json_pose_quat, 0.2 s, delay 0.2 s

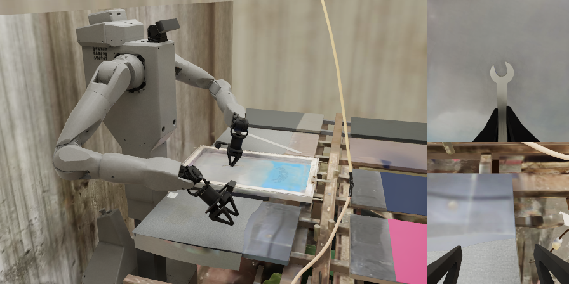R 597 -422 115, 76 5 -64, 6 -100 0, 70. L 404 154 66, -17 -9 -98, -40 92 -2, 8. Camera 980 -1645 873, -33 88 -34, 94 35 0
{"right": {"position": [0.597, -0.422, 0.115], "rotation": [0.014, -0.907, -0.026, -0.421], "gripper": 0.070}, "left": {"position": [0.404, 0.154, 0.066], "rotation": [0.093, 0.201, -0.975, 0.027], "gripper": 0.008}}

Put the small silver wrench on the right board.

{"right": {"position": [0.597, -0.424, 0.115], "rotation": [0.012, -0.907, -0.028, -0.420], "gripper": 0.071}, "left": {"position": [0.412, 0.089, 0.070], "rotation": [0.093, 0.155, -0.983, 0.027], "gripper": 0.000}}
